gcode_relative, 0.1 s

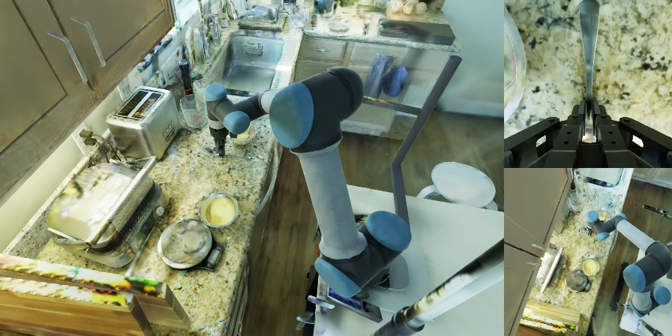R 576 -331 25, 1 0 -100, -5 100 0, 7. Camera 267 448 873, 15 -64 -75, -97 -23 0

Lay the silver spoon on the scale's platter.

G91 G1 X-0.2 Y4.6 Z10.6 A0.0 B0.0 C-0.7 S0.0
